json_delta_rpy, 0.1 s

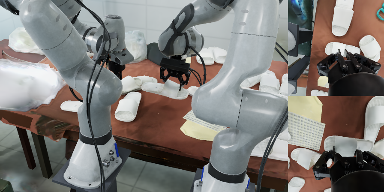R 463 82 95, -1 9 -100, -5 99 10, 68. L 317 296 118, 5 2 -100, 95 32 5, 21. Camera -693 -231 792, 79 31 -53, 37 -93 -1

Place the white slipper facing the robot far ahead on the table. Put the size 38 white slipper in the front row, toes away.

{"right": {"grip": 0.32}, "left": {"position": {"x": -2.5, "y": -3.2, "z": -3.2}, "rotation": {"roll": 0.0, "pitch": -0.4, "yaw": -0.8}, "grip": 0.70}}
